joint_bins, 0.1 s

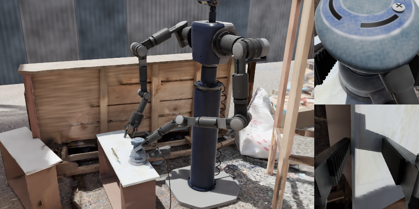R joints -25 94 85 68 -7 -32 -84, 489 -267 379, 47 5 -88, 88 10 47, 41. L joints -87 -83 144 -87 27 34 -36, 519 77 473, 64 -44 -63, -59 -81 -3, 60. Camera 966 1602 1333, -33 -88 -34, -94 35 0

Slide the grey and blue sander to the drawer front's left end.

128 128 128 128 128 128 128 128 133 124 119 128 137 129 123 184
